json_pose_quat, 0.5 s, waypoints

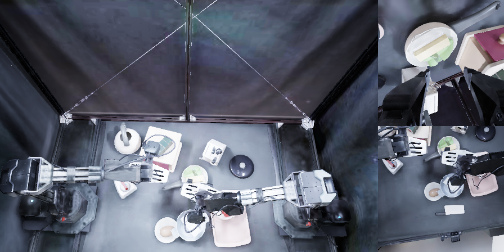R 87 -36 116, 50 23 -83, 13 93 34, 46. L 109 117 164, 32 -20 -93, 22 97 -13, 45. Camera -220 1 1242, 45 -1 -89, 2 -100 2
{"right": {"position": [0.087, -0.036, 0.116], "rotation": [0.248, 0.106, 0.951, 0.148], "gripper": 0.046}, "left": {"position": [0.109, 0.117, 0.164], "rotation": [0.172, 0.100, 0.976, -0.082], "gripper": 0.045}}

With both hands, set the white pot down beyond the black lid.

{"right": {"position": [0.013, -0.235, 0.086], "rotation": [0.226, 0.047, 0.967, 0.112]}, "left": {"position": [0.044, -0.068, 0.107], "rotation": [0.359, 0.080, 0.915, -0.165], "gripper": 0.046}}
